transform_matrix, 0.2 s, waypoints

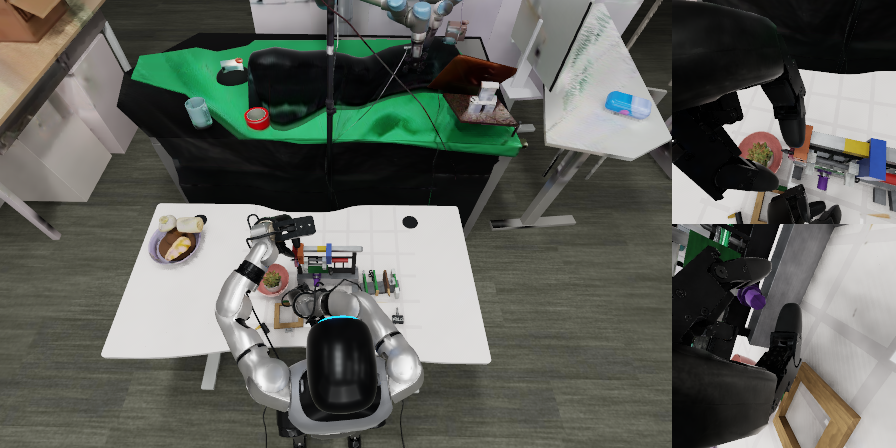R 321 32 70, 59 -68 -43, 5 56 -83, 32, tips -9 67 128, 0 108 126, -44 50 62. L 371 96 276, -38 -34 -86, -90 35 26, 29, tips -15 -68 126, -14 -107 125, -52 -47 58. Camera -146 11 1138, 57 -3 -82, -7 -100 -1
right matrix: -0.803 0.051 0.594 0.321 -0.470 0.560 -0.682 0.032 -0.368 -0.827 -0.426 0.070; gripper: 0.032; thumb: -0.009 0.067 0.128; index: 0.000 0.108 0.126; middle: -0.044 0.050 0.062
left matrix: -0.210 -0.900 -0.382 0.371 -0.875 0.347 -0.338 0.096 0.437 0.264 -0.860 0.276; gripper: 0.029; thumb: -0.015 -0.068 0.126; index: -0.014 -0.107 0.125; middle: -0.052 -0.047 0.058

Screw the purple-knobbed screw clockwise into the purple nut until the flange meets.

right matrix: -0.753 0.080 0.653 0.322 -0.446 0.668 -0.596 0.043 -0.484 -0.740 -0.467 0.070; gripper: 0.038
left matrix: -0.208 -0.900 -0.383 0.371 -0.875 0.346 -0.338 0.096 0.437 0.265 -0.860 0.276; gripper: 0.034; thumb: -0.015 -0.069 0.126
